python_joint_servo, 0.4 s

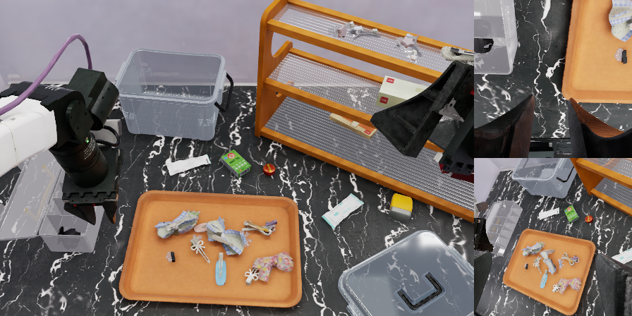R joints 5 47 63 -30 -21 27, 261 -205 362, 88 43 -21, 28 -82 -49, 92. L joints -16 95 75 -60 -1 -17, 290 216 115, 18 -3 -98, 2 -100 3, 29. Camera -115 -3 734, 65 0 -76, 1 -100 0
right.servo_j([0.085, 0.817, 1.106, -0.520, -0.369, 0.463])
right.gripper.move(0.092)
left.servo_j([-0.274, 1.663, 1.313, -1.047, -0.020, -0.293])
left.gripper.move(0.029)

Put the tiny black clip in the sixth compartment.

left.servo_j([-0.459, 1.763, 1.344, -1.032, -0.077, -0.620])
left.gripper.move(0.030)
